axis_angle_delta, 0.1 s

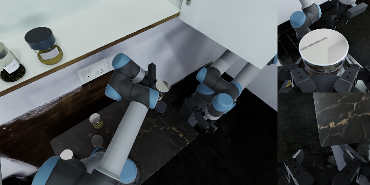R -134 -109 238, 1 1 -100, 97 -25 0, 85. L 142 6 431, -48 -45 -76, -68 73 0, 77. Camera -127 409 1151, 39 -37 -84, -69 -72 0

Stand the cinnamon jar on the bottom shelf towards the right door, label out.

right position: 0.0 0.0 0.0; rotation: -0.87 0.44 0.23 0.1
left position: 2.1 -1.7 6.1; rotation: 0.06 -0.27 0.96 10.4; gripper: 3.7
